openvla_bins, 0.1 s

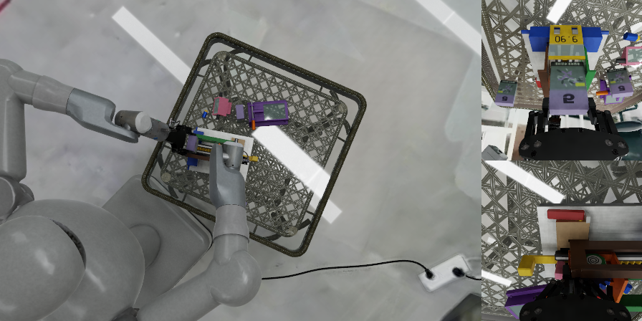R -19 -6 1406, 2 0 100, -98 -19 2, 5. L -166 -58 1346, 49 19 85, 19 -98 11, 50. Camera 1491, 0 -10 -99

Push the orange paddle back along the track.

128 128 128 128 128 128 0 128 129 129 128 128 128 25
